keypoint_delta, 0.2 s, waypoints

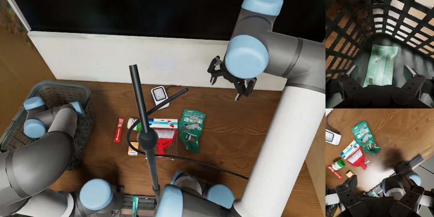R 210 505 412, 0 100 0, 72 0 -69, 85. L -506 970 396, 13 93 -33, -93 0 -37, 84. Camera 1081, 1 83 55, 100 -1 0

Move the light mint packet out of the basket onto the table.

R500500500 L499506499496501497504501501
